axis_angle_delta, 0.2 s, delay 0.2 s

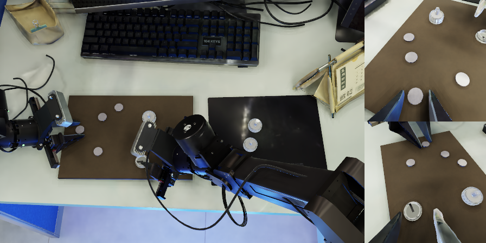R 286 90 48, 25 74 -62, 95 -32 0, 42. L 349 264 23, 33 -72 -61, -90 -43 1, 32. Camera 23 -9 861, 38 4 -92, 3 -100 -3

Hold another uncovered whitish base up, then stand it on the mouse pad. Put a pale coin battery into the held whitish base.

right position: -0.5 1.2 -0.9; rotation: 0.00 0.03 1.00 3.6; gripper: 4.2
left gripper: 3.2
